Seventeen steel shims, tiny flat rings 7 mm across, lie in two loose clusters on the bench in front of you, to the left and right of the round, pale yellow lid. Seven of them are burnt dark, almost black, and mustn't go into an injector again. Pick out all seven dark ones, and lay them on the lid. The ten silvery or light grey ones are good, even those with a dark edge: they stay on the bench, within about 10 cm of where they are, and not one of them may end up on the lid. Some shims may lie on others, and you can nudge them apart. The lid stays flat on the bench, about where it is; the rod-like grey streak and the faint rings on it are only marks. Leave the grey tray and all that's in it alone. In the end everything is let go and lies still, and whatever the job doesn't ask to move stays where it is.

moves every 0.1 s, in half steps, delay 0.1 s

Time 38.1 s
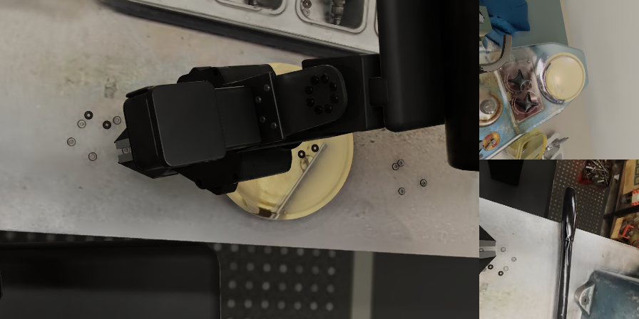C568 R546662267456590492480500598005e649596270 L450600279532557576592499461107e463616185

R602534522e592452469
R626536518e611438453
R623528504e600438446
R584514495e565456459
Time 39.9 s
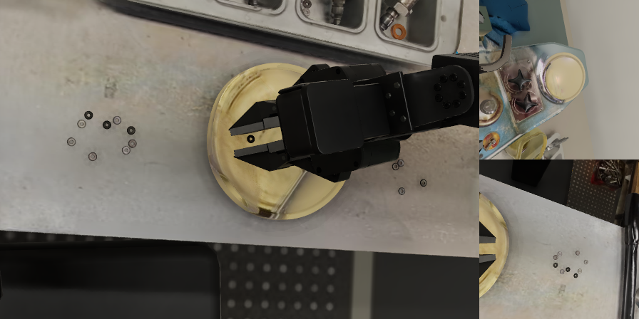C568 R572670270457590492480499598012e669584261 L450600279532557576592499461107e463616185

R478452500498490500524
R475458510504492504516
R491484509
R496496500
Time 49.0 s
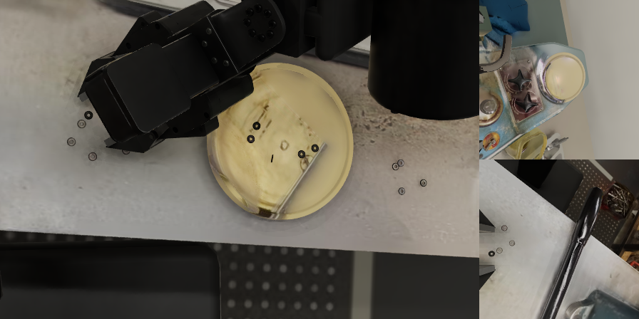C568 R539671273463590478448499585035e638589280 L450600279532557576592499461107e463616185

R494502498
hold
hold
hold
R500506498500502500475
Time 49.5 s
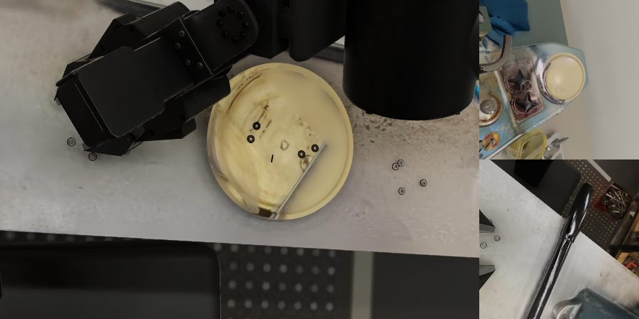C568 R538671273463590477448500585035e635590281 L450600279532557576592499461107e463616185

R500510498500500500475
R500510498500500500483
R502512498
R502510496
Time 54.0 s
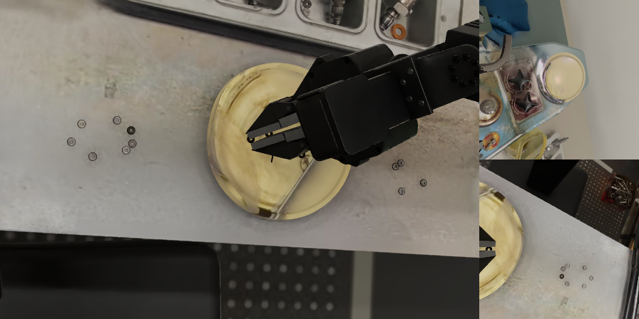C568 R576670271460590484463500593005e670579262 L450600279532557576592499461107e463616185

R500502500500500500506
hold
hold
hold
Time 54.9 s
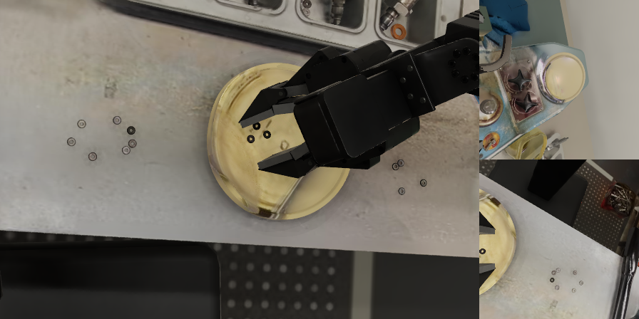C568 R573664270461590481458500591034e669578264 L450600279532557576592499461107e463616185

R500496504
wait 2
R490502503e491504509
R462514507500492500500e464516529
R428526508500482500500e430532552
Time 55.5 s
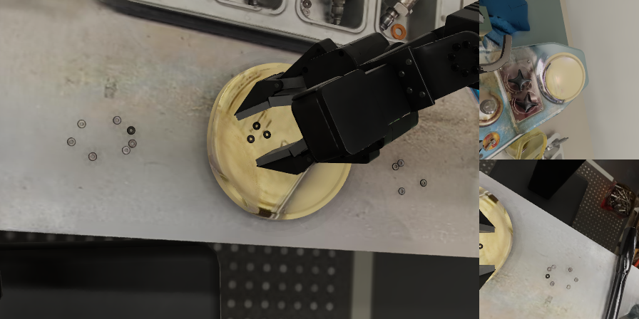C568 R572665271461590481456500590035e666578267 L450600279532557576592499461107e463616185

R402532502500478500500e404540560
R391528495500478500500e394540555
R399522490500482502500e403534542
R431512491500488502500e436520523
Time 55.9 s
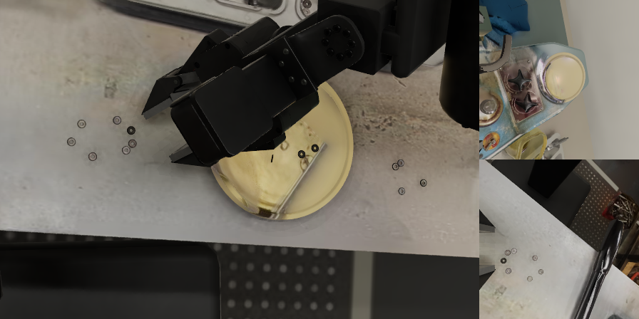C568 R551671271465590475443500582035e649585277 L450600279532557576592499461107e463616185

R471504494e473508508
R494500498
hold
hold
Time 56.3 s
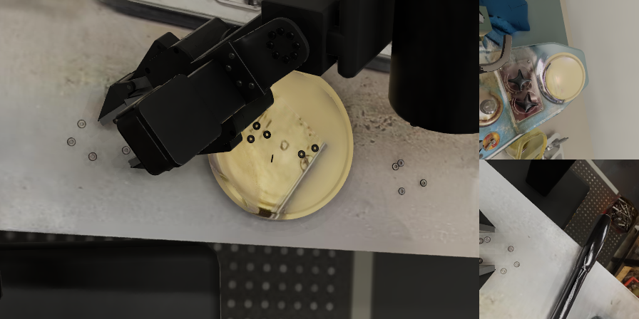C568 R547671270465590475441500580035e643587279 L450600279532557576592499461107e463616185

hold
R500502500500500500476
R500506498500500500476
R502508498500500500483
R502508498500500500495
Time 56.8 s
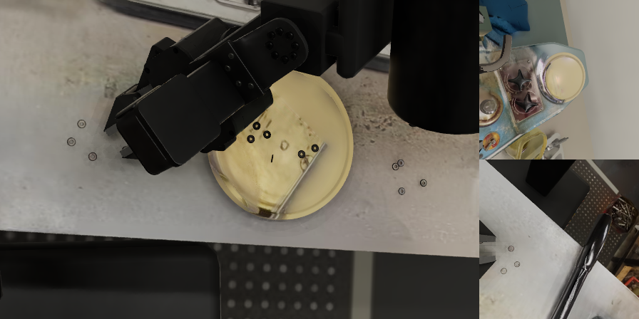C568 R547672270465590475441500580012e643587279 L450600279532557576592499461107e463616185

R502510498
R502508498
R500508498
R500508500
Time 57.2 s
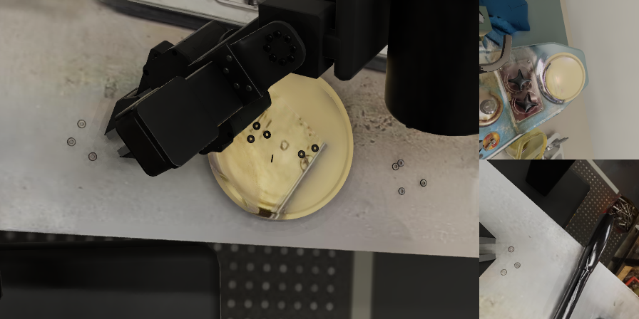C568 R547673270465590475441500581011e643588279 L450600279532557576592499461107e463616185

R502506498
R502504498
R502504498
R502504498
R502504498
R502504498
R502504498
R502504498
R502504498498500500494
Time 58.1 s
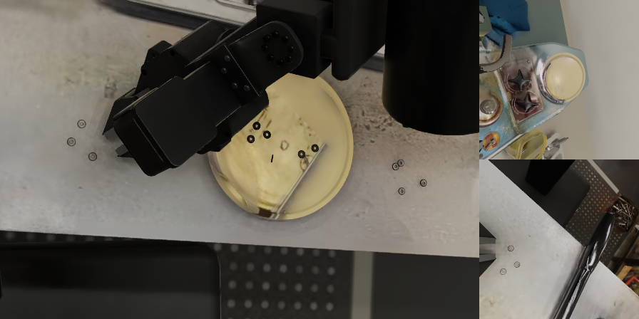C568 R547673270465590475441499581011e642588279 L450600279532557576592499461107e463616185

R502504498498500500494
R504504500
R504504500
R504504500
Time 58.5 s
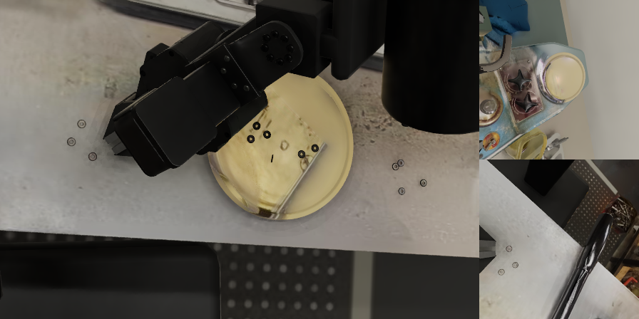C568 R547673270464590474440499580005e643588279 L450600279532557576592499461107e463616185

R504504500
R504494500500502498506
R504484500
R520452502
R539424507502504502500
R527448512
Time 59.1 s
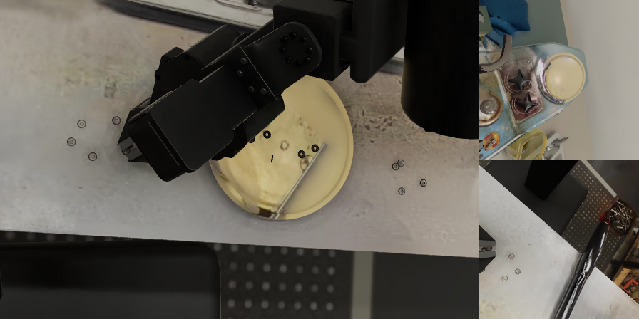C568 R550668269465590474441501581005e645586279 L450600279532557576592499461107e463616185

R507480508
R500494502
R500496502
R500496504
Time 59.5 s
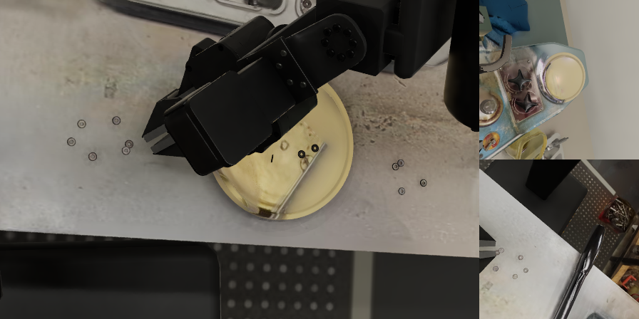C568 R552664269464590475442500582005e649583278 L450600279532557576592499461107e463616185

R500496504
R498498502
R500498502
hold
R516504503e513496493
R557516508500504498500e548488474
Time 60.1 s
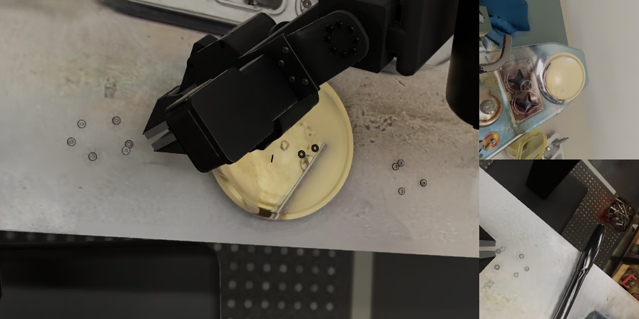C568 R553663270464590475442499582005e653582276 L450600279532557576592499461107e463616185

R605528508500508498500e584478451
R628528498500510498500e601472432
R619522489498510498500e591472429
R577512486498506500500e558480447
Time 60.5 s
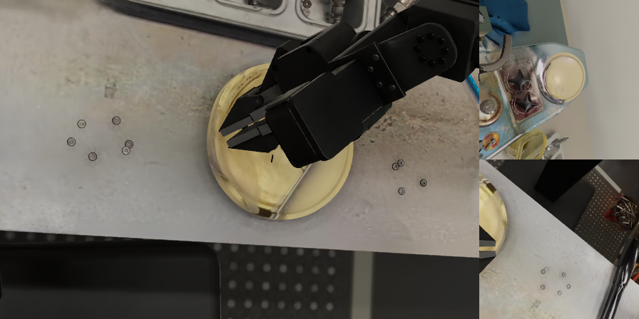C568 R575668270463590478447499585005e666578268 L450600279532557576592499461107e463616185

R535506491e522492478
R508502495
hold
hold
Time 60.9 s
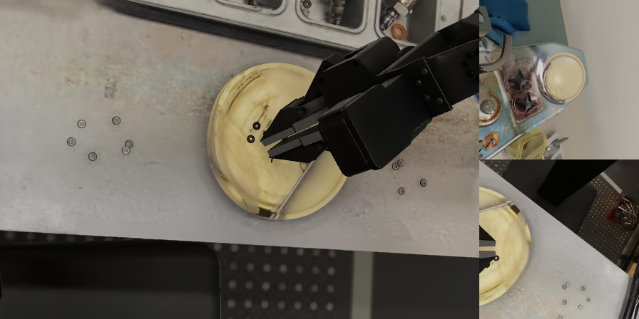C568 R579668270463590478448500585005e671576263 L450600279532557576592499461107e463616185

hold
R500508498
R500512498
R500508498500500498514
R500504496498500498508
hold
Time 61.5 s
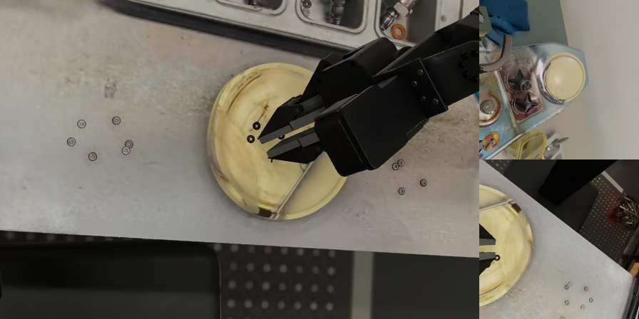C568 R579670270463590478448500586011e671576263 L450600279532557576592499461107e463616185

hold
hold
hold
R510472505500500500540
R523444512500500500540
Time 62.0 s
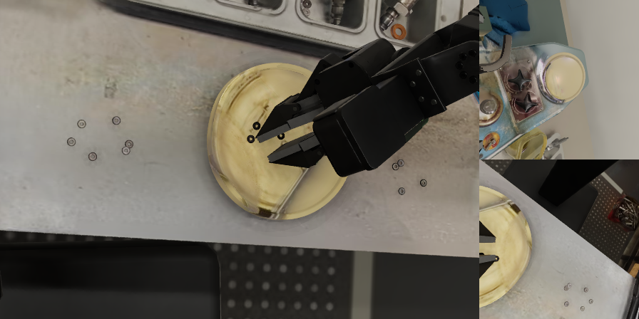C568 R580668269464590476448501585024e672575262 L450600279532557576592499461107e463616185

R526428526502502502540
R526426526504502502536
R526426526504500502524
R526424524502500500512
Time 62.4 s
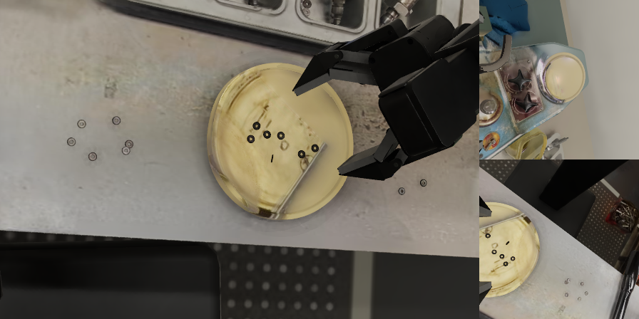C568 R585656272463590476448501585072e677569258 L450600279532557576592499461107e463616185

R516454519
R503484512
hold
hold
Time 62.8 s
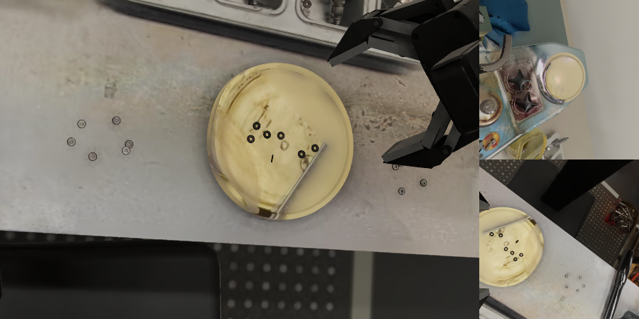C568 R587648274463590477448501585079e679565255 L450600279532557576592499461107e463616185

hold
hold
hold
hold
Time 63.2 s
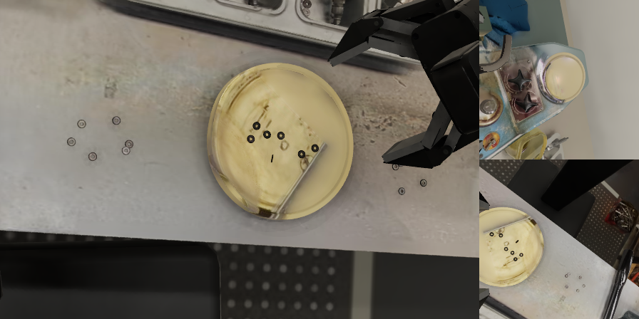C568 R587648274463590477448500585079e679565255 L450600279532557576592499461107e463616185

hold
hold
hold
hold
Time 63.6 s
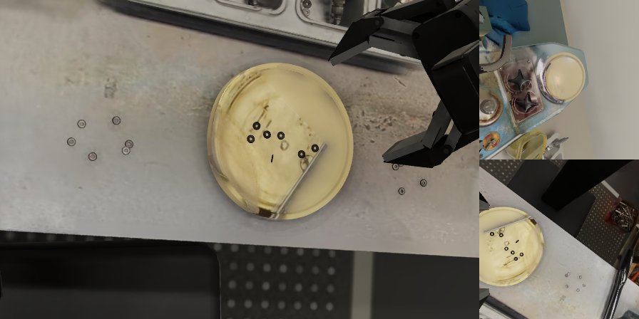C568 R587648274463590477448500585079e679565255 L450600279532557576592499461107e463616185

hold
hold
hold
hold
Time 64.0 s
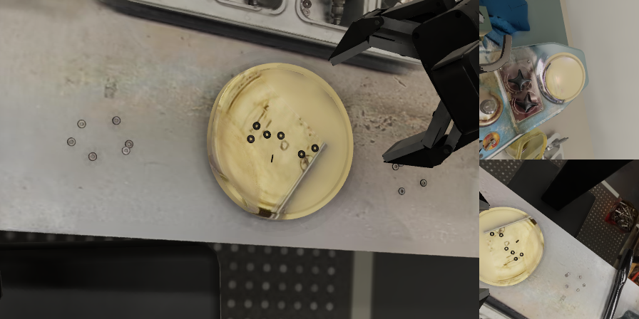C568 R587648274463590477448500585079e679565255 L450600279532557576592499461107e463616185

done
